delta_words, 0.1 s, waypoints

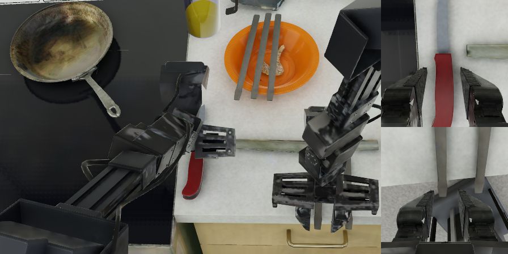R 95 847 350, 2 100 -4, 99 -2 -16, 31. L -95 831 488, 4 90 43, 99 1 -10, 41. Camera 854, -11 84 54, 99 13 0

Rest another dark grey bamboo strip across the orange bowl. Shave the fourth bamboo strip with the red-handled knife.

R left 2 down 3 away 9 tipleft 1 open 2 L right 1 down 5 away 3 tipaway 0 close 1
